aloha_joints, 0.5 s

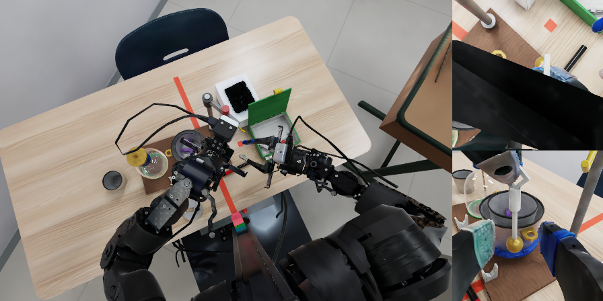R joints -19 44 -22 90 12 23 37, 236 -93 184, 62 78 -6, 78 -62 8, 30. L joints -37 -18 57 111 -36 13 79, 262 -42 207, 33 -43 -84, -80 -61 -1, 4. Camera 144 1 770, 18 -8 -98, -41 -91 0
[-0.640, -0.319, 0.998, 1.936, -0.634, 0.223, 1.373, 0.04, -0.323, 0.775, -0.389, 1.578, 0.207, 0.396, 0.639, 0.33]

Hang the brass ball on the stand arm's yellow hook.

[-0.643, -0.319, 1.000, 1.935, -0.639, 0.226, 1.374, 0.00, -0.269, 0.721, -0.424, 1.562, 0.216, 0.406, 0.595, 0.32]
